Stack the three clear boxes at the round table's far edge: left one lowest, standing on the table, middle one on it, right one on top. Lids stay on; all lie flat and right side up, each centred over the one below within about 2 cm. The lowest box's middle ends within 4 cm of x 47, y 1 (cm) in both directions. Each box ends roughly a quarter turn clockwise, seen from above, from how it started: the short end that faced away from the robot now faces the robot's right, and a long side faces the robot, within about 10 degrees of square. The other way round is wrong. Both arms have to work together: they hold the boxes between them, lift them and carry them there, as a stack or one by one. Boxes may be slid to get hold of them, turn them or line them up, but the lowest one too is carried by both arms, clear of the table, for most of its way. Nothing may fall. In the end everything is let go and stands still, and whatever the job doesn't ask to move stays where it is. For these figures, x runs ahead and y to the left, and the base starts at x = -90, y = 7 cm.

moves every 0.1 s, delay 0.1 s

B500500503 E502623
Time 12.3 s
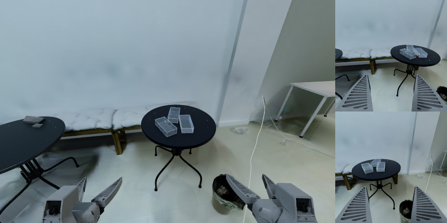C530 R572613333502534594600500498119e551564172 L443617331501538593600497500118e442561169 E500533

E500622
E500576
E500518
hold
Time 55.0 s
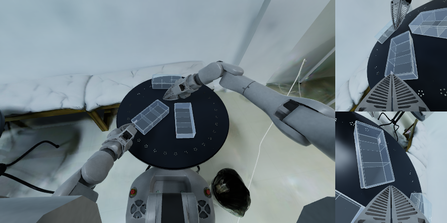C553 R494651387435574521456442569000e581581292 L453652340511557581570554453000e408579199 E500554

R499501502501496498500 L497502497500497501500
L497500500
R498501498 L497499501
R499502497 L497499501
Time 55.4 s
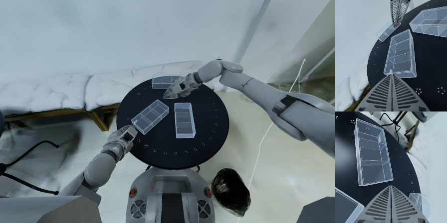C553 R494651389435574520454442567000e579580295 L453652339508558581571554455000e409580198 E500554

R499502497 L497499501
R499501498 L498499501
L498499501
hold
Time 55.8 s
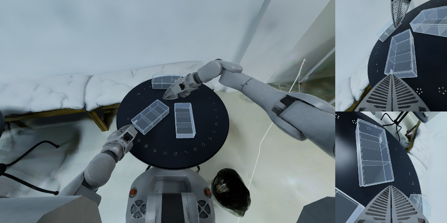C553 R494651388436574519453442566000e579580295 L453652339508558581571554455000e409580198 E500554

hold
R504512498500503500500 L499512503500503500500
R509523497500506500500 L498523506500506500500
R507529495500506500500 L502526507500505499500
R501527495 L505523507
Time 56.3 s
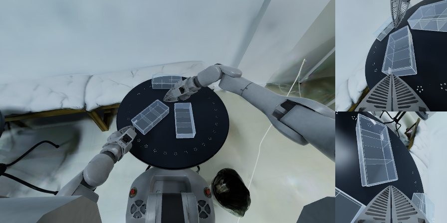C553 R495657387437574522455441567000e580582292 L452658340511558581569554452000e408580200 E500554

R495516492 L509512509
R492506489 L510502511
R490501490499499501500 L508495509
R491500489498498502500 L509493506501501499500
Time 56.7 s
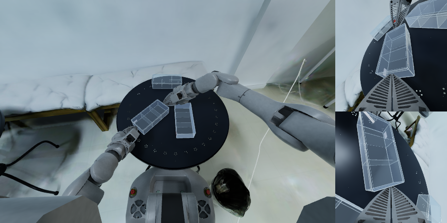C553 R494661385437574524456441568000e580584289 L454663343512558581569554451000e409583203 E500554

R491498492498498502500 L509491507
R492495495 L509489509502502498500
R493490502499500502500 L508485517502502498500
R493485508499501502500 L508481524502503498500
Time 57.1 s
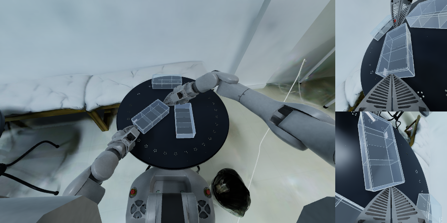C553 R494661386438575523456442568000e580584290 L454662345512558581568554451000e409584205 E500554

R495483513499503502500 L508479531502503498500
R496483516499505503500 L508479535502504499500
R498484517499505503500 L509479537502504499500
R499485516499505502500 L510481537502505498500
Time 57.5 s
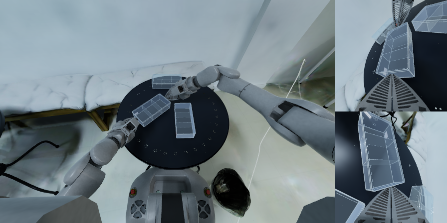C553 R497656394439575527461442571000e579582292 L454657355514558580567554449000e407587213 E500554

R499484515499506502500 L511482536502505498500
R499484514499506503500 L511482536502505499500
R500484513499506503500 L513482535501505498500
R501484512499507503500 L514482534501505498500
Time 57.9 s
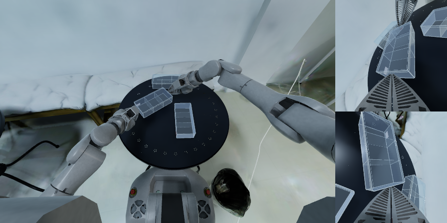C553 R502652403443575534469442575000e578581294 L455652370518558579564554446000e406589226 E500554

R501483511499507503500 L515482534501506498500
R502485509499507503500 L516482533501506498500
R501487508499507503500 L515482534501506499500
R501489508499508502500 L515484533501506498500
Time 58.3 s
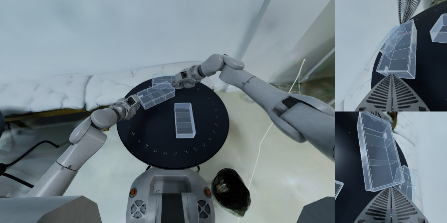C553 R507646410447574541478441578000e579580294 L457648381522558578562554443000e405590237 E500554

R500491508499508502500 L515485534501506498500
R501492509499507502500 L518485534502507498500
R500493510499507502500 L518485535502507498500
R498493511499507502500 L518487534501507498500
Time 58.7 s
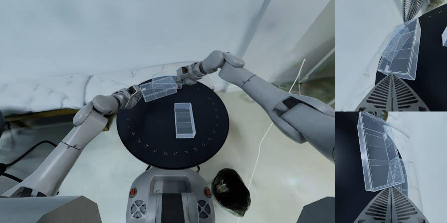C553 R512644415453574547489442580000e579580294 L458645394527558577559554439000e405589250 E500554

R497492513500506503500 L518488534501506498500
R497492514500506503500 L519488534501506498500
R498495514500507502500e486500504 L521490534501507498500
R498495515500507502500e484499505 L521490534502507498500
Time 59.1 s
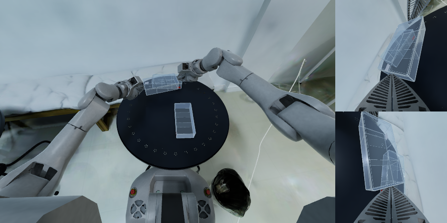C553 R516642422458574552498442581000e576580296 L460644407530559575555554436000e406587263 E500554

R497498514499506503500 L521491533502506498500
R498498515499506502500 L523491533501506497500
R498496516500506502500 L524491534501506497500
R497497516500506502500 L523491534501506498500
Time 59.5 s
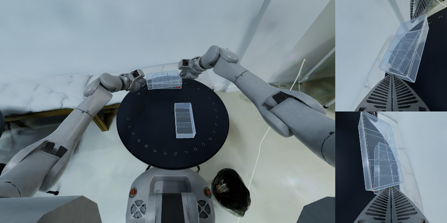C553 R520643429464574556507442581000e571578298 L463645420534558574552554433000e409583276 E500554

R497499515500505502500 L523492530501506498500
R495498513500504502500 L522492526501505497500
R494498509500503502500 L521492521501504497500
R491497504 L519491512501504498500
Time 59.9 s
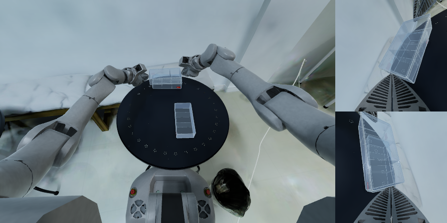C553 R524643436470574560515442580000e566576301 L466645432537558572549554431000e414578288 E500554

R490499503500500502500 L518492509502504498500
R491499504500501502500 L519495509501504498500
R490498504 L518495510501503498500
R489498504501500502500 L518493509501503498500
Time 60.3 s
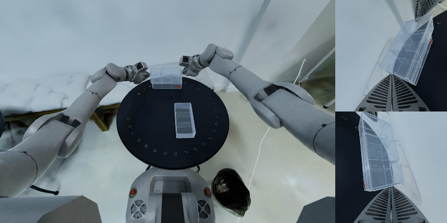C553 R525644438472574560517442580000e564575302 L467646436538558572548554431000e416576292 E500554

R488498502 L517494506501503498500
R488498501500499502500 L516494505501503498500
R487497500 L516494503501503498500
R486497500 L515494503501503498500
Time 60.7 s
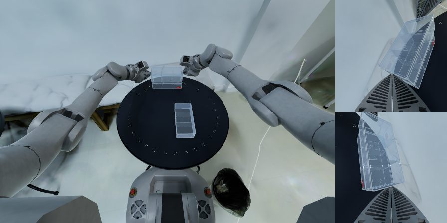C553 R526644439473574561519442579000e563574303 L468646438539558572548554431000e418574296 E500554

R487499501 L515496503501503498500
R487499501500499502500 L515496504501503498500
R486498500 L515495503501503498500
R486497499 L515493502501503499500
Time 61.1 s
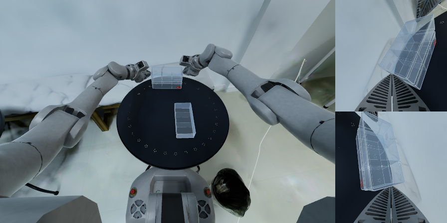C553 R526645440473574561519442579000e562573304 L469647440539558571548554430000e420572297 E500554

R487497499 L515493500501503498500
R487497498 L515493499501503498500
R486497498500498502500 L515494499501502498500
R486497498501498503500 L514494499501502498500
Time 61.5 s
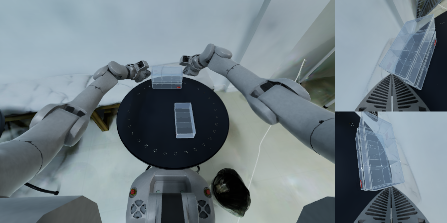C553 R527645440474574561519442579000e562573304 L469646440539558572547554430000e420572298 E500554

R486497498501498503500 L514495499500503498500
R486497498 L514495498500503498500
R487497498 L515494499501503498500
R486497498 L515494498501502498500
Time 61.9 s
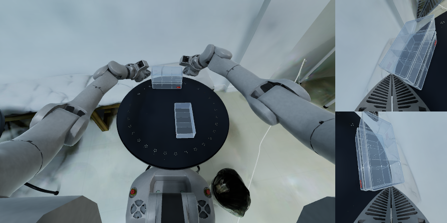C553 R527645440474574562519441579000e562573304 L469646440539558571547554430000e420571298 E500554

R486497498 L514495498
R486497498500498502500 L514495498500503498500
R486501498500498502500 L514499498500503498500
R486505498500498503500 L514503499501503498500
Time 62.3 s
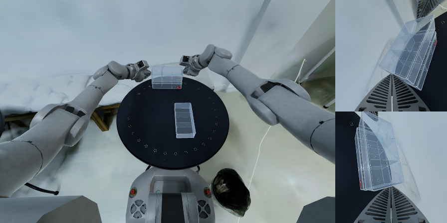C553 R527645441474574562519441579000e562573304 L469647440539558571547554430000e420572298 E500554

R488504498 L512503500
R489502499500499502500 L510500500501501499500
R495502499500500501500 L504498500
R501502499499500500500 L499501499500500500500
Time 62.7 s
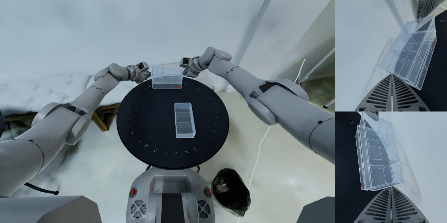C553 R527648440474574562520441579000e561573304 L469649441540557572547554431000e421571299 E500554

R507500499 L494500499
R512498500 L488498500
R512499496 L486499490
R508500491500501502500 L488500481499501499500
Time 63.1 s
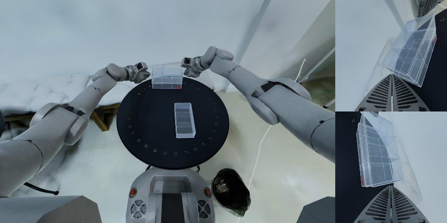C553 R529647440473574561518442579000e563574303 L466648440540557572547555431000e419572297 E500554

R509504481500502503500 L493506470498502500500
R510506474499503503500 L495506465499503500500
R511509468499503504500 L501507463498504500500
R511509466499503504500 L504508463498504500500
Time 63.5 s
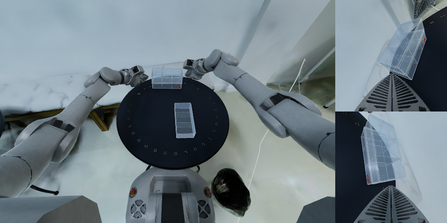C553 R530646433471573563521441578000e571580296 L464648429542557570545554429000e412577287 E500554

R511511464499503504500 L509505464498504500500
R510510464499503505500 L511506464498505500500
R510509463499503505500 L513505466498505499500
R510509463499503505500 L514505466498505499500
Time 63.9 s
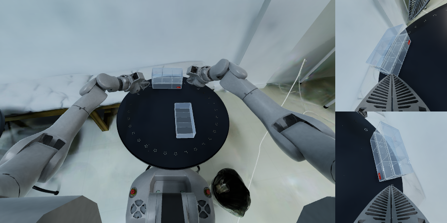C553 R533647420468570564527442577000e580588283 L468649416547559566540553425000e407581278 E500554

R509509462499502505500 L515505467498506500500
R508509462499502505500 L516505467498506500500
R508509462499503505500 L517503469498505499500
R508509462498503505500 L518503468498505499500
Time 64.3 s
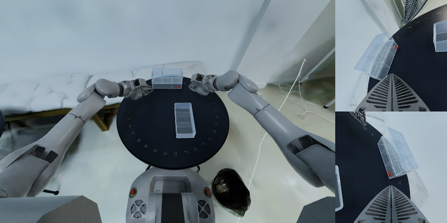C553 R535648407464567565533444576000e586593270 L475650403552560561534552421000e404583270 E500554

R508510462498503504500 L518503469498505500500
R508509463499503504500 L518504469498506500500
R506509462499503505500 L519504469498506500500
R506509461499502505500 L521503469498506499500
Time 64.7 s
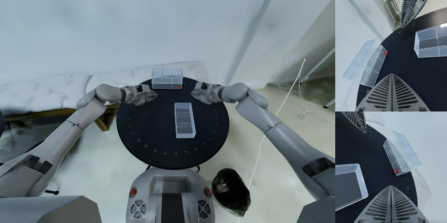C553 R537649394462565566539447575000e591596255 L482650392557561556528550418000e402584265 E500554

R505508461499502505500 L521503469498506499500
R504507462499502505500 L521503470498506500500
R503507462499502505500 L522503470499506500500
R503507462499501505500 L520503470499505500500
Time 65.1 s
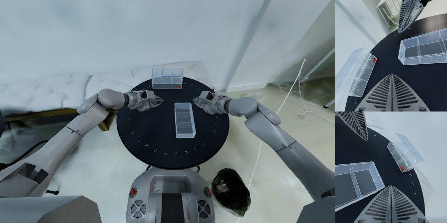C553 R539650380460562567545449573000e594596240 L491651380561561550521548415000e402584261 E500554

R503507463499501505500 L520504470498505500500
R503506466499502505500e498496463 L518504472498505500500
R501505476499501503500e497498475 L511503482499503500500
R500504481499501503500 L509503484499503500500
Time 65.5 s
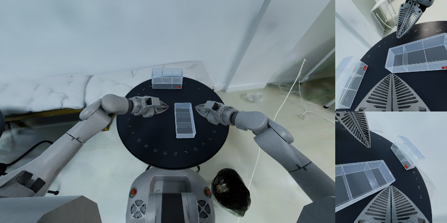C553 R540652368457560568550453573000e595594227 L498651370565562545516547413000e401585257 E500554

R503501484 L510502484499503500500
R501502484500501503500 L509502484
R501501487 L507502486499502500500
R501501490 L505502490
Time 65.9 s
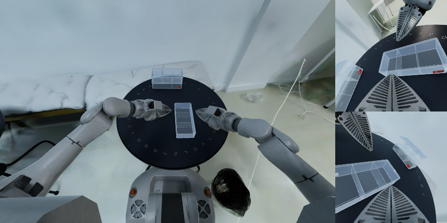C553 R541653362456558568551454572000e594593220 L502652364566562543513547412000e401586255 E500554

R501500493 L504501492
R501499495 L503502492500501501500
R502499496500501502500 L502502493
R502499496 L502502494499501500500
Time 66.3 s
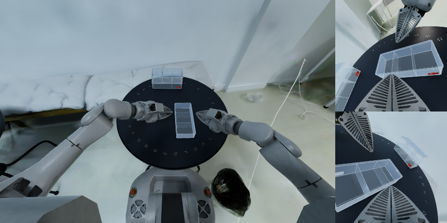C553 R541653359456558568552454572000e594592218 L504652362566562542512546412000e401586254 E500554

R502501496 L502502494
R502501496 L503502493
R502499497 L503501493
R501499498 L501501495
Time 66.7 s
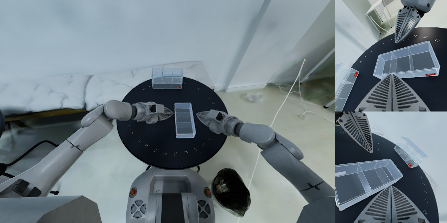C553 R541653358455558568552455572000e594592216 L504652360567562541511546412000e401586253 E500554

L500501498
R501498500
R501498500
hold
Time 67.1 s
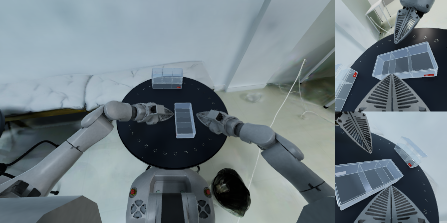C553 R541653358455558568553455572000e594592216 L505652359567562541511546412000e401586253 E500554

hold
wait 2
R500512500 L500512499500501500500
R500523499500501500500 L499523499
R496527499 L503524501
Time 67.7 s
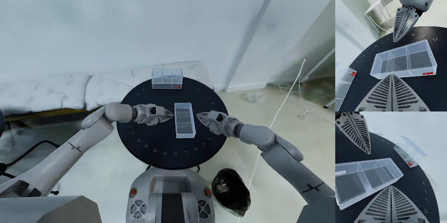C553 R541656357456557569554455572000e594592216 L504656358567563540511545412000e401586253 E500554

R493524501 L507522502
R490513501 L511511502
R487503501 L513501501
R486498499500499501500 L513495500501502499500
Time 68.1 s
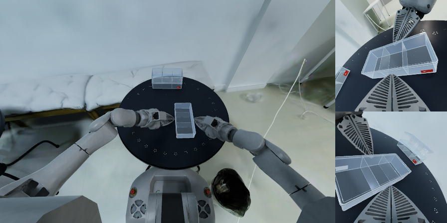C553 R538663357456557569554456572000e591594216 L507663358567563540510545411000e404588254 E500554

R486496498500498502500 L512492498501502498500
R486494497 L511489497500503498500
R487491496500499502500 L510487498500503498500
R486489494500502502500 L509486502501506497500
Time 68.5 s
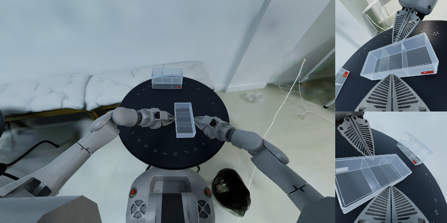C553 R537663357457557569554455571000e590594216 L508663359567563539509545411000e404588256 E500554

R484489492500504502500 L508486504501509497500
R481491489500506502500 L507487508501512498500
R480494487500507502500 L507488511500513498500
R478496486499508502500 L507488515501514498500
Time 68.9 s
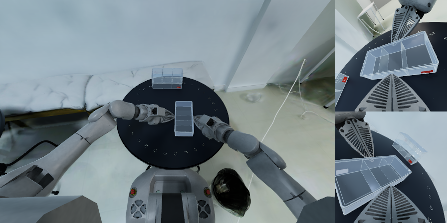C553 R536659356464557574561454565000e586594211 L507661361571563531499545410000e404585263 E500554

R477497487499509502500 L509488516502515498500
R477498489500510503500 L511489516502514497500
R477500490500509503500 L512490516502514497500
R479502492499507502500 L513492512501513497500
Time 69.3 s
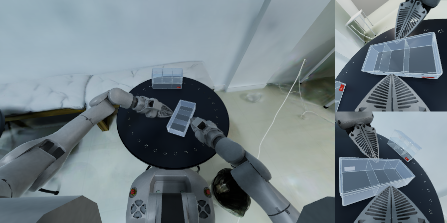C553 R532659353476556579570454554000e576595205 L506663367575564517482544412000e408581279 E500554

R480502494499506502500 L513491511501511497500
R484502497500504502500 L513492506502507497500
R487503499 L512494502502505498500
R491503500 L510498498501503498500
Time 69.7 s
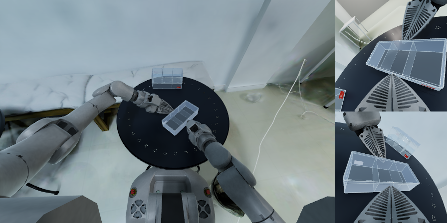C553 R528661350483557580575455548000e569595203 L507663371577563510474545415000e415576291 E500554

R492501501 L508497498
R495500500501499501500 L504497500
R498501498500500500500 L501497502500501500500
R502500494 L498496506
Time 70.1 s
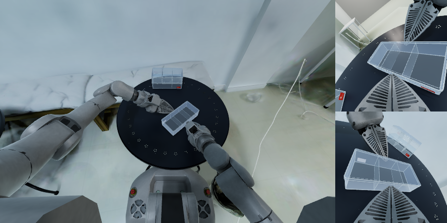C553 R528663350483557580575455548000e568595203 L508663372577563509473546415000e416575293 E500554

R506498490 L494495510
R512493494500498499500 L490487504501498499500
R514488500500496499500 L487480497501497499500
R514485507500490498500 L481485484499491500500e459508457
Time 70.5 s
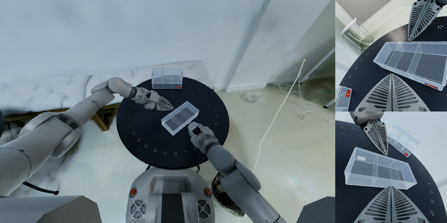C553 R532660348482557580575455549000e572593201 L505659375578562511475547415000e414574292 E500554

R513484512500484496500 L481486478499485499500e454508442
R510484516501481495500 L482493473499483500500
R506486517502481495500 L486499469498483500500
R505491517502481495500 L491501470498482500500
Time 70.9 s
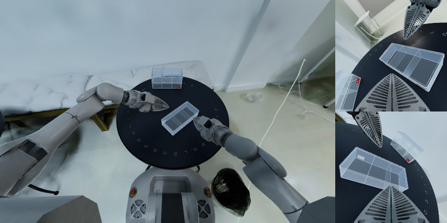C553 R536655352468559574561452564000e586593208 L498651370574561528494548412000e399577272 E500554

R505493518501481495500 L494503470498482500500
R505493519501481494500 L496504470498482500500
R505493520502481494500 L497504471498482499500
R506493521502481495500 L498504472498483499500
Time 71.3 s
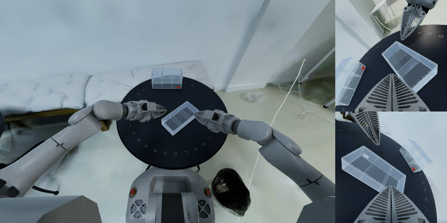C553 R537652358453561564538449577000e599591222 L495649361564560547519548414000e394579251 E500554

R506494522502481495500 L499503474499482499500
R505494522502481494500 L499502476499482499500
R504494523502481494500 L500503475499482498500
R505494526502481495500 L501503477499482498500
